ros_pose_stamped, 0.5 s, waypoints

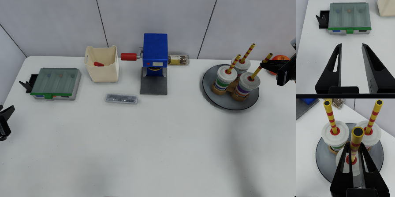R 458 -352 203, 66 56 -50, 65 -76 1, 10. L 271 388 211, 87 1 -50, 1 -100 0, 29. Camera 56 0 656, 50 2 -86, 3 -100 0
right_pose: {position: {x: 0.4582, y: -0.3517, z: 0.2027}, orientation: {x: -0.812, y: -0.300, z: -0.472, w: 0.170}}
right_gripper: {position: 0.0104}
left_pose: {position: {x: 0.2714, y: 0.3880, z: 0.2113}, orientation: {x: -0.865, y: -0.002, z: -0.501, w: 0.002}}
left_gripper: {position: 0.0287}

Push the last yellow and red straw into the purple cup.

right_pose: {position: {x: 0.4577, y: -0.3505, z: 0.1891}, orientation: {x: -0.810, y: -0.302, z: -0.475, w: 0.167}}
right_gripper: {position: 0.0000}
left_pose: {position: {x: 0.2713, y: 0.3880, z: 0.2114}, orientation: {x: -0.866, y: -0.002, z: -0.501, w: 0.002}}
left_gripper: {position: 0.0288}
